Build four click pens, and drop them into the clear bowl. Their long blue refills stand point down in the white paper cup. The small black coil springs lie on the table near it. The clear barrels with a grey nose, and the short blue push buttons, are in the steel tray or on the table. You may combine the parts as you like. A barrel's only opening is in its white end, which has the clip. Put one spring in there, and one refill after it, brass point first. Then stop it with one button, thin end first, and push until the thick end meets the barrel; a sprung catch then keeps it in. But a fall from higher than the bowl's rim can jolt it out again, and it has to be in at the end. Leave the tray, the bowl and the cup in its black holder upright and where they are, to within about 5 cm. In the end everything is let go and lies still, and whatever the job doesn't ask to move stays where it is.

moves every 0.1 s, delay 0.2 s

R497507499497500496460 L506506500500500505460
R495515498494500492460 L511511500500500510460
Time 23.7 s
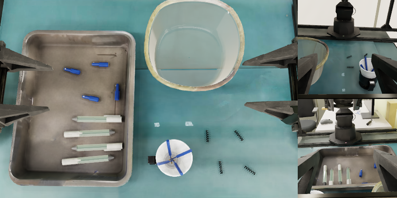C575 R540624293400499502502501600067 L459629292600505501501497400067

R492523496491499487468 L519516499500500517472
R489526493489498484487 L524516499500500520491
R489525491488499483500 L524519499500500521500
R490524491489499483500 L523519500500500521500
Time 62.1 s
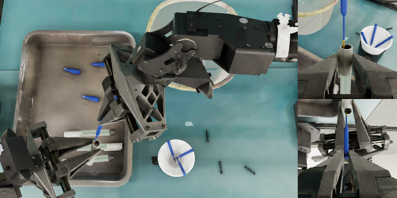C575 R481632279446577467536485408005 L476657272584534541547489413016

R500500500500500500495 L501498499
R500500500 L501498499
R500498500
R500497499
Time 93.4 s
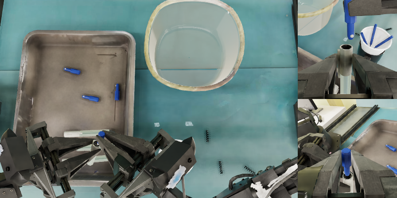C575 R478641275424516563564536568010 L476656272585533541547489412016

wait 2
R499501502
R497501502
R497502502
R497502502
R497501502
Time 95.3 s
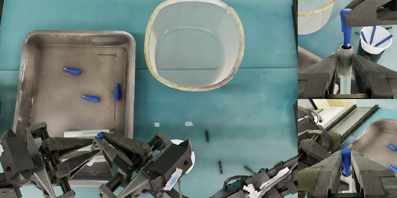C575 R476645275424514564564536568010 L476657271585534541547489412016

R497514497
R498513497
R498512497
R499511497
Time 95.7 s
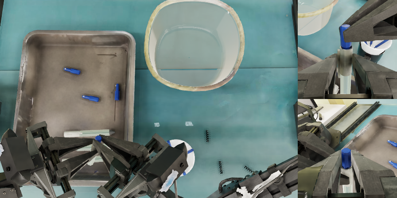C575 R476648274424514564564536568010 L476657272585534541547489412016

R500507497
R500504498
R501501499
R501499499
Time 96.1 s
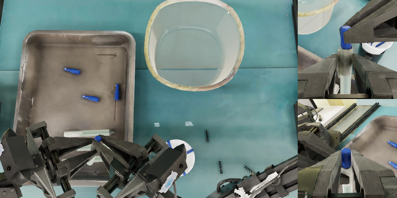C575 R476648274424514564564536568010 L476657272584534542547489413016

hold
hold
hold
hold
L500500499500500500516
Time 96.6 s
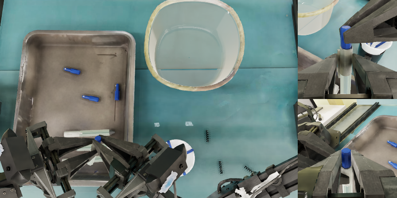C575 R476648274424514564564536568010 L476657272585534541547490412016

L500500500500500500516
L500500499500500500513
R500497499
R499496499
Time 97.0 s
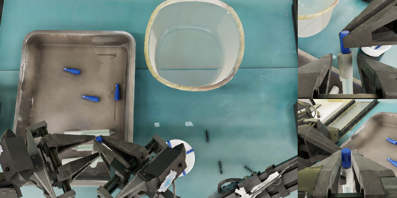C575 R476650274425517564565536567010 L476656272585532541547490412031

R500496500 L499502500
R499496500
R499496499 L494498496
R500496500 L487495493
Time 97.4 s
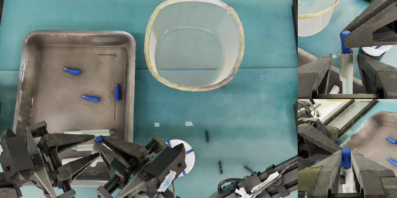C575 R476650274425517564565535567010 L476656272585533542547490412031

R499496501 L480492490
R500496500 L476490490
R504497507500500498490 L477496493502502506494
R509497513499500495490 L481504497505504513494
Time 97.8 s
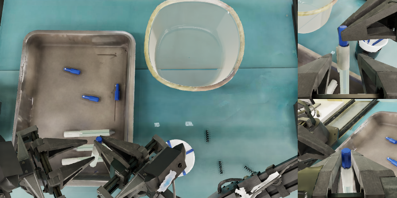C575 R476649274425517564565535568010 L470653267585534540546489412030

R518500526497501491490 L490511502505504516500
R523505536496502489490 L498514505503504516500
R525506542495503488490 L504514506502503515500
R526507542494503489490 L507514507501503514500
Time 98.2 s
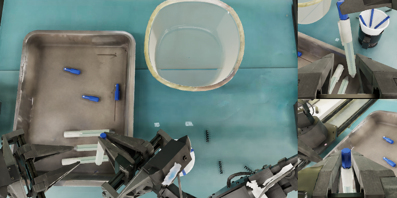C575 R480647278425523562566533567010 L466656267581545538542502409026

R527508540492503490490 L507514506500503514500
R527509540491503490490 L507514506499503514500
R520509529494503492490 L506510505499502510500
R520510529492504494490 L507511505497501510500
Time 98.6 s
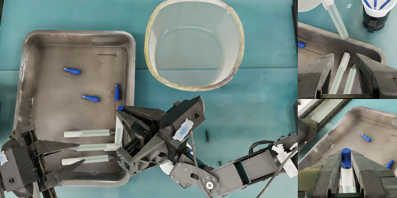C575 R489646293430538561571532562010 L468661269572560535536511407026

R523511531490505494490 L507514505497502512500
R526511537488506493490 L508517507496502514500
R528511541486508494490 L509521508495501516500
R528512540484510495490 L510523508493499517500
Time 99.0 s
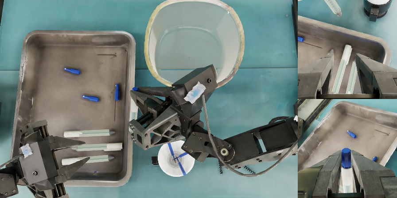C575 R495645301434547559575535557010 L470665270565569531531513406026

R523512530486508496490 L509519506493498514500
R523513529486509497490 L510521506491498515500
R524513531484511498490 L511523506489498518500
R518513523488509498490 L509517506492497512500
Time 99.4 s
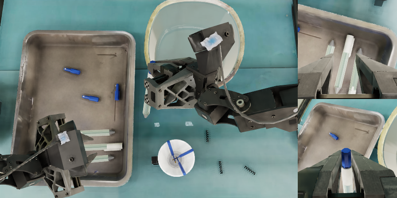C575 R504645313441559555581543540010 L473673273548585524527512404026

R518513525487510498490 L509518507492497513500
R520514525485511498490 L510521504491500516500
R523513531483515499490 L509525506491503520500
R524513533483517500490 L509525507491504520500
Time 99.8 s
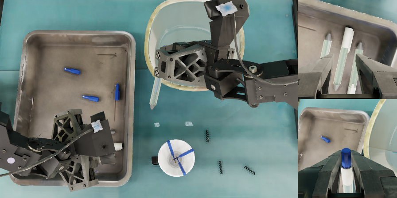C575 R510645322447567552584549522010 L475680274530594516523509403026

R524512532483517500490 L506524504492507519500
R523511531483517500490 L505523502492510518500
R523510533483517499490 L503519501493510515500
R521507533483517499490 L502516501494508512500
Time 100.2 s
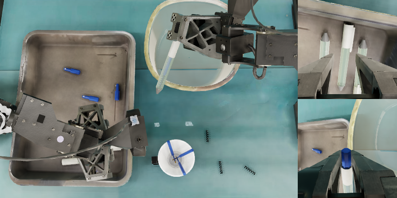C575 R518646332455575549585552498010 L477687276510599507511506401026

R522507534483517499490 L501510500496504506500
R522508535484517498490 L502504500497500502500
R515509525489512497490 L502501500
R513518523489509494490 L503500501
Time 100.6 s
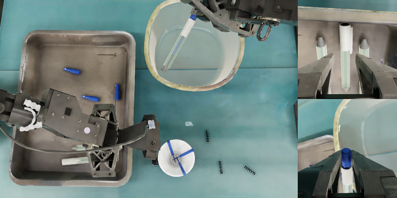C575 R527646343465583542583549472010 L477691276499600502502502400026

R514528523488507490490 L503500501
R512526521490506492490 L503500502
R509532516491503490490 L502500502
R506540511491499488490
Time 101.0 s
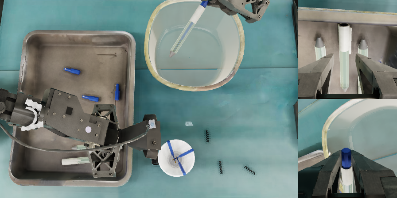C575 R532650351475590536583539460010 L477691276499600501503501400026

R504547507490496487490
R502550506491495487490
R501550504491495488490
R500547502492495489490
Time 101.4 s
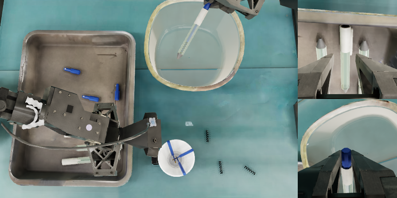C575 R534663353487596526590522463010 L477691276500600501504501400026

R501535502494497492490
R501531501494498493490
R501529502494498494490
R502529502494498494490
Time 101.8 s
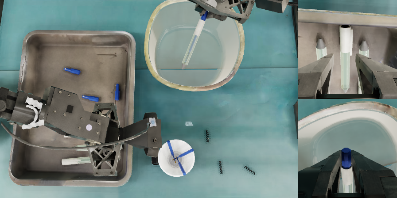C575 R534673353495598521594512468010 L477691276500600501504501400026

R501525501495499495490
R502521501496500496490
R502519501496500496490
R502519501496500496490
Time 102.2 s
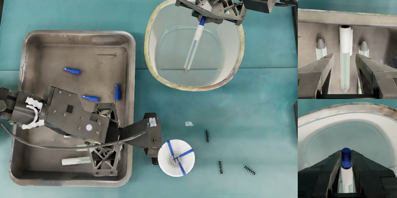C575 R534679353499598517596506471010 L477691276500600501504501400026

R502519501496500497490
R502518501496500497490
R502518501496500497490
R502515501497501498490
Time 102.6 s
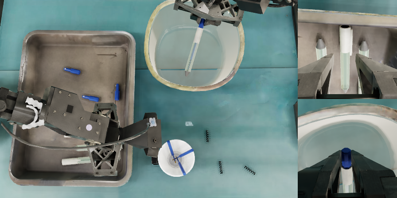C575 R534682353501599515596503474010 L477691276500600501504501400026

R502513500497502498490
R502511500497502498490
R503510501498502499490
R502510500
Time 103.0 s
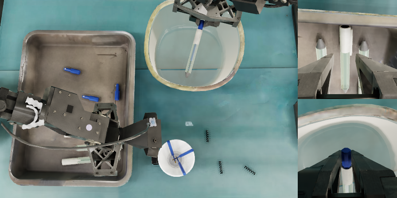C575 R534683353502599515597502474010 L477691276500600501504501400026

R502510500498502499490
R503509500498502498490
R502505500
R501502500
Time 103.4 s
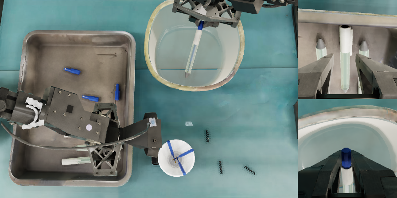C575 R534685353504599513596500473010 L477691276500600501504501400026

hold
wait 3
R499499500500500501514 L503507499
R499499500500500501512 L505515499
R500491500500499500509 L505517499
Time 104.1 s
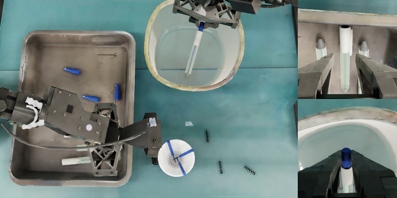C575 R534685353504599513596500472012 L477692276500600501504501400026

R500482501 L504516499
R500469500 L503512499
R500458500 L502509499
R499452499 L500508500
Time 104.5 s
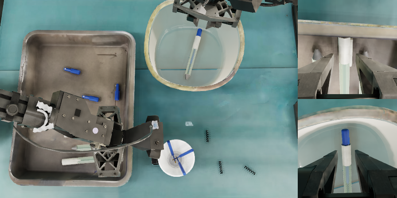C575 R534682353505599512596498472021 L479698276500600501504501400026

R504463485500496501500 L500505500
R508475472500492501500 L499502500
R510483462499490501500
R512493455498488499500
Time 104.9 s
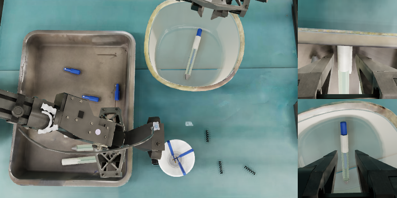C575 R536668349503599512597500475021 L479700275500600500504500400026

R513500455498488499500
R515503455498487498500
R511503466498490499500 L498501500
R511504466498490499500 L498501500
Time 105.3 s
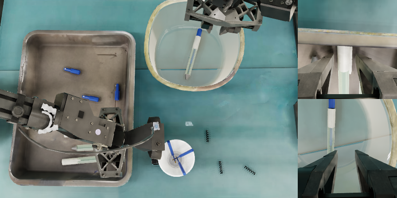C575 R540667336503599511599499486021 L479700275500600500504500400026

R513505463498489498500 L498501500
R514505457498486498500
R511505466499489499500
R512506467498489499500
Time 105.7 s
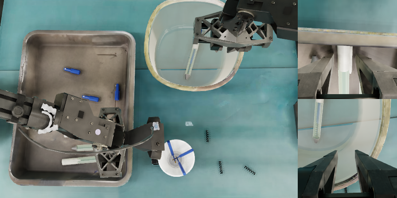C575 R543667323502600509600498500021 L479700276500600500504501400026

R514506464498487498500
R515506458498484498500
R512506468499488498500
R513507468498487498500 L500500500500500500475
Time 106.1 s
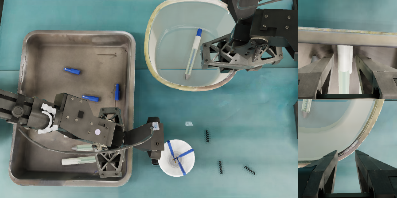C575 R547668312501600508599498513021 L479700276500600501504501400026

R515508464498486498500 L500500500500500500475
R515507460498484498500 L500500500500500500484
R515507458498482498500 L500500500500500500484
R517508458498481497500 L500500500500500500485
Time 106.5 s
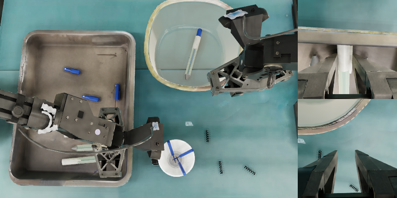C575 R550668302500600507597498526021 L479700276500600500504501400017

R516508464499483497500
R516508464499482497500 L500494500
R517508462498481497500 L500488500
R515508468499484497500 L501486500
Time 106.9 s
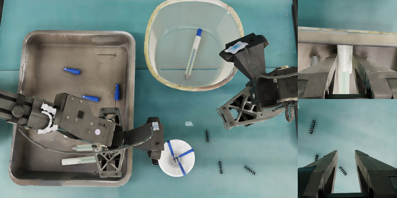C575 R554669287500600505588498547021 L478700276499600501504501400017

R515509467499484497500 L503472500
R516509465499482498500 L506458499
R515509469499483498500 L508458499500500496490
R515516470499483498500 L508466499500500496490
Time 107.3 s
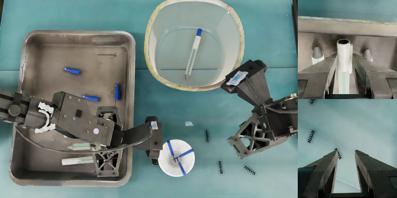C575 R557670277500600503579498561021 L477695276496600501504501400017

R516523470499483498500 L507473499500500497490
R515525471499484497500 L507476499
R512531480499489497500 L507482499499500497490
R510534489500493497500 L507486499499500497490
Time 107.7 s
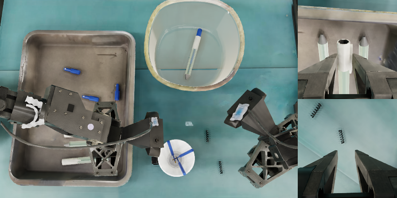C575 R561675265499600501565500576021 L477687276497600501504501400016

R509533494500495498500 L507489498500500497490
R509529495500495498500 L507489499500500497490
R509524496501495498500 L507490498500500496490
R509520497501496497500 L506490499499500496490
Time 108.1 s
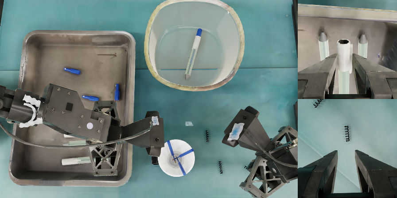C575 R561683263498600499562502578021 L477686276497600501504501400016

R509518499501497497500 L505492499
R508517501501498497500 L503495499
R508516501501498498500 L502498500
R508515501501498498500 L501498500
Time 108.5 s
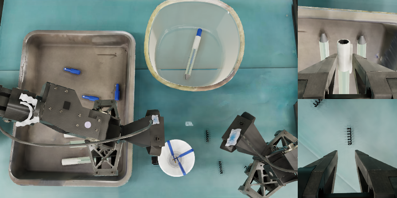C575 R561687262498600499561502580021 L478684276499600501504501400016

R508515502501498497500
R508514501501498497500
R508511502501498497500
R509509502501499498500
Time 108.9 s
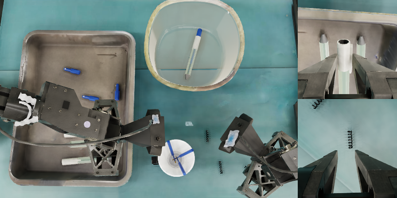C575 R561690262498600499560502580021 L479684276500600501504501400016

R509507503
R508507502501499497500
R508507502501499497500
R508506502501499497500
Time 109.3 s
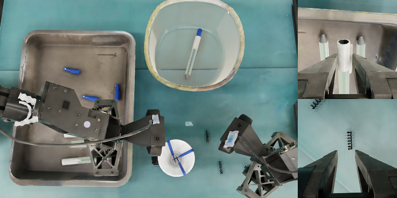C575 R561691262498600498560502580021 L479684276500600501504501400016

R507505502
R504503501
R503502500
hold
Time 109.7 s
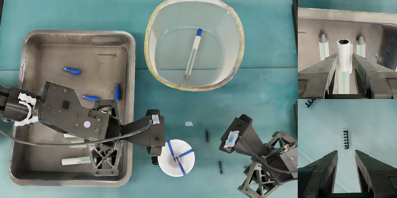C575 R563692262500600499560501580021 L479684276500600501504501400016

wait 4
R495506502
R491513505500499500500
R489517505
R489519506
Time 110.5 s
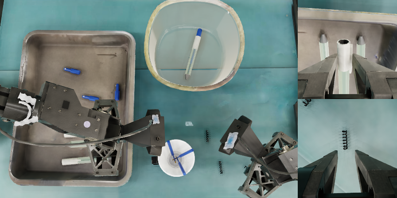C575 R562695262501600500558500582021 L479684276500600501504501400016

R492514504
R495510503
R498507503
R498505503
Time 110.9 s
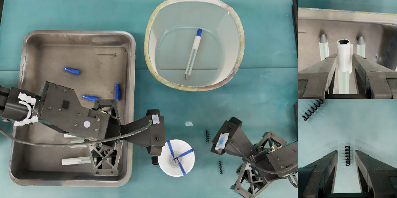C575 R561700263501600499558500582021 L479684276500600501504501400016

R498503503
R498502503
R498502503500501501478
R498501503500501501478
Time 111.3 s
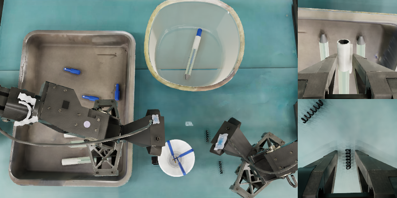C575 R560701263500600499557501582015 L479684276500600501504501400016

R500502504501501500490
R500501504501501499493
R500501504501501500493
R500501504501501500493
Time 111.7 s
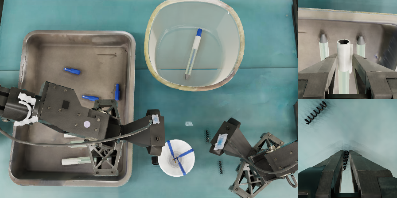C575 R560701263500600499557501582007 L479684276500600501504501400016

R500496504
R500491504
R501480503
R498468502
R495469499
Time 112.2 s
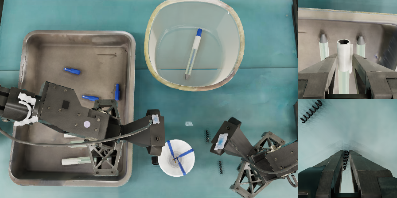C575 R562698264502600501557498582007 L479684276500600501504501400016

R492474498
R492483498498501502493
R492489498498501502493
R491493498499501503493
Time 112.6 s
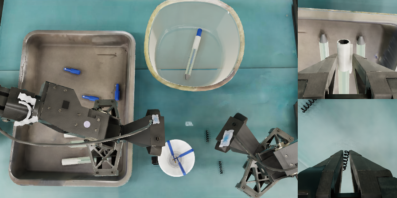C575 R562692264503600501557498582007 L479684276500600501504501400016

R491494498499501503493
R491493497499501503493
R493495498
R496497500
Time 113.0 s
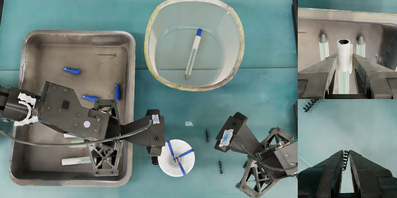C575 R561691264502600500557499582007 L479684276500600501504501400016

R498498500
hold
hold
hold
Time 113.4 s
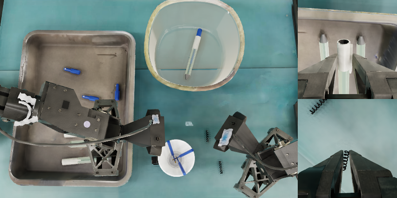C575 R560690264500600500558500582007 L479684276500600501504501400016

hold
R500491500503497503494 L500498499502496497490
R499483500505495506494 L500495499503493494490
R495472500510492510494 L499491498504490490490
R491465500514491513494 L496491497505489488490
R492474499510493509494 L495495497504493491490
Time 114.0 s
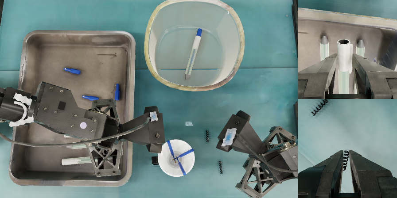C575 R559685265494600506556499583007 L480682276507600504513503401016

R485476500511496510494 L496494498504494490490
R477474503513499513494 L496493499505492488490
R482479501510499511494 L496495499504494491490
R477483501510500511494 L496495498504496490490
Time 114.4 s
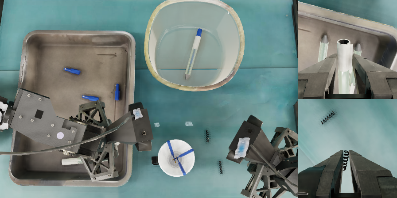C575 R553674266479595521553493584007 L480677275522597511527504404016

R470484503511502513494 L495493499505495488490
R472487502510501511494 L496494499505496489490
R470487501510501511494 L496493498506498488490
R466486502510503513494 L496492499507499486490
